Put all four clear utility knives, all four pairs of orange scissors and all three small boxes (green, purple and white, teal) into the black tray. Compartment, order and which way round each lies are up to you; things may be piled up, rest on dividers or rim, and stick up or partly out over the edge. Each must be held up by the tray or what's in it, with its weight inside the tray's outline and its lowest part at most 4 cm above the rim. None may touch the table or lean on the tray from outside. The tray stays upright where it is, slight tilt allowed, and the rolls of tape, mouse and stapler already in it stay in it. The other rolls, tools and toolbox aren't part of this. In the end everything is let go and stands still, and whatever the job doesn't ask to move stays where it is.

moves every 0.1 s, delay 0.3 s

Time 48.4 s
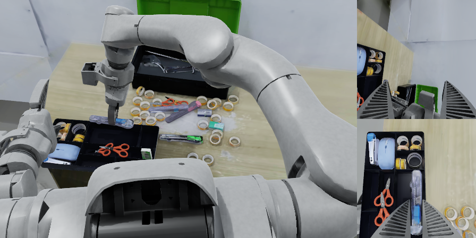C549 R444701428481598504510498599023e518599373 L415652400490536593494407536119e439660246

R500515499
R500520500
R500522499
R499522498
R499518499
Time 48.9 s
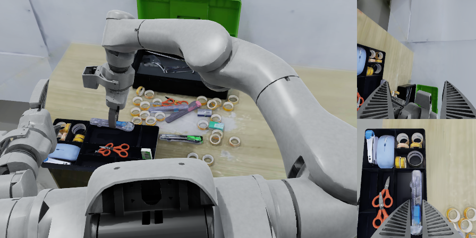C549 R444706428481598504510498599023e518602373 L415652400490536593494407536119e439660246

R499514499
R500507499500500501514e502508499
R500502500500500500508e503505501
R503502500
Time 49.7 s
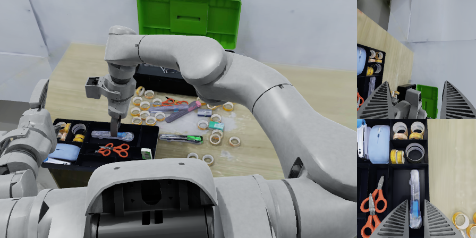C549 R444714428481598505510497600031e517608371 L415652400490536593494407536119e439660246

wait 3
R501495500
R502490500
R505481501
R507476501
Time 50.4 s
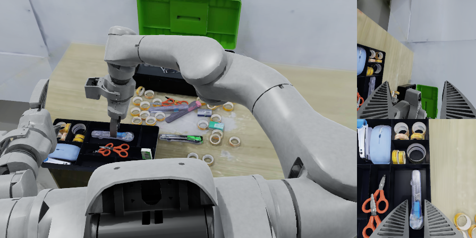C549 R444714427481598504510498600031e517607371 L415652400490536593494407536119e439660246

R518474502
R528475502501499499500
R542481503500499497506
R549488502500499497506e542484511
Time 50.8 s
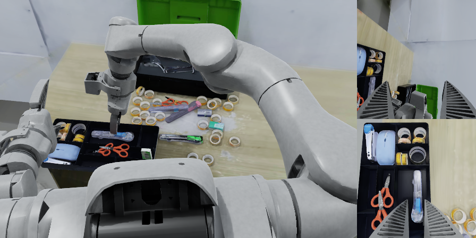C549 R446706426481598504509498600031e524601375 L415652400490536593494407536119e439660246

R558495501500499496500e548488508
R563498500499500496500
R565500501499500496500
R564501502500499496500
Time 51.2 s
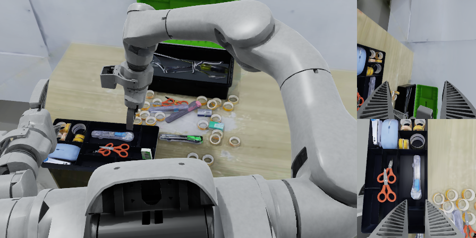C549 R464701425485599503507498600035e539593379 L415652400490536593494407536119e439660246

R556505501500499496500
R550508499500499497500
R538510499499499498500
R529510500
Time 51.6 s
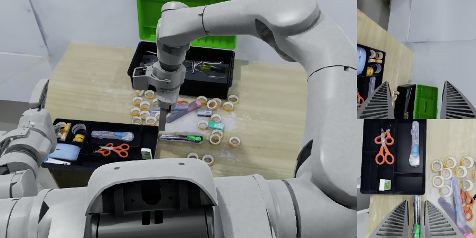C549 R489703425491600502506498600035e555589380 L415652400490536593494407536119e439660246

R515509499
R506507499
R501504500
R501503499
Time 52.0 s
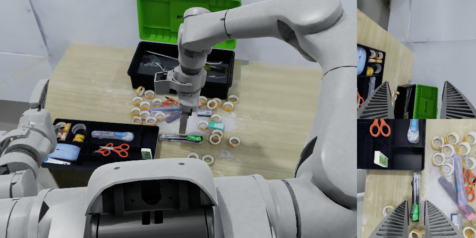C549 R501707425493600501506499600035e563589378 L415652400490536593494407536119e439660246

R501502500
R502502500
R501502500
R501502500
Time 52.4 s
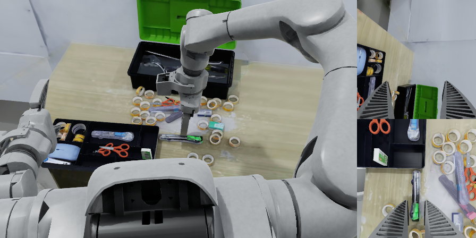C549 R501708425493600501505499600035e564589378 L415652400490536593494407536119e439660246

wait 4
R500504500500500499500
R499508499
R498514499499501499500
R499518500
R499518499
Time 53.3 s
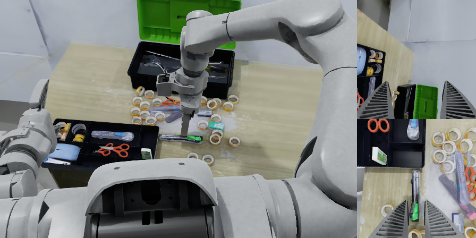C549 R501709425493600501505499600036e563590378 L415652400490536593494407536119e439660246

R498516498
R498512499
R499509500
R500507500
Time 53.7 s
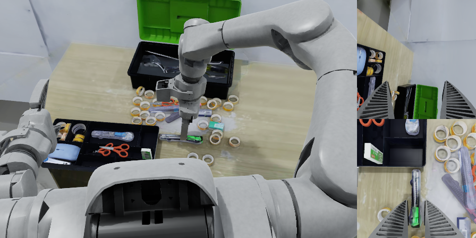C549 R500716425494600501506500600036e561594379 L415652400490536593494407536119e439660246

R499505500
R499503500
R499502501
R500501501500500499495
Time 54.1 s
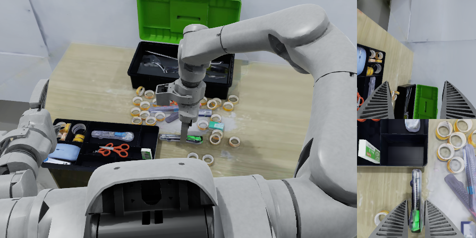C549 R500718425494600500506500600036e561596379 L415652400490536593494407536119e439660246

R500501500500500499495
R500500499500500500494
R501500499500500500494
R500500500500500500494
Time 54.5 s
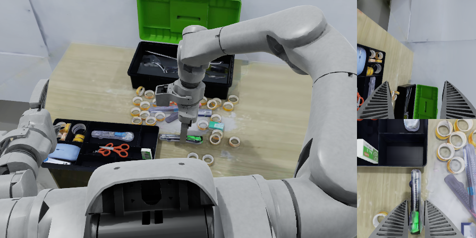C549 R500719425494600501506500600031e560597379 L415652400490536593494407536119e439660246

R500500500500500500494
R500500500500500500494
R500500500500500500494
R500500500500500500495
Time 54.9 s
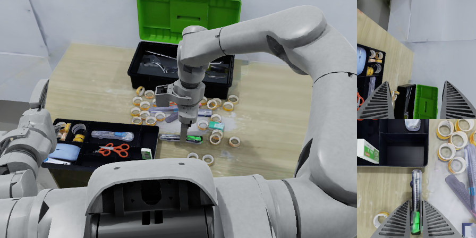C549 R500719425494600500506500600023e560597379 L415652400490536593494407536119e439660246

R500500500500500500495
R500500500500500500507
hold
hold
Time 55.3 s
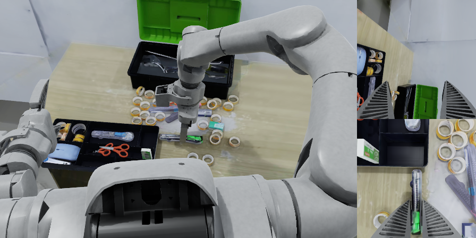C549 R500719425494600500506500600023e560597379 L415652400490536593494407536119e439660246

hold
R500495500
R500491500
R501482501
R501476500
R496470501
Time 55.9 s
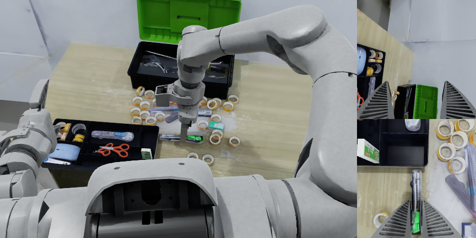C549 R500718425495600501506500600023e560595379 L415652400490536593494407536119e439660246

R491467500
R478468499
R467471498501500501500
R455479497501500502500
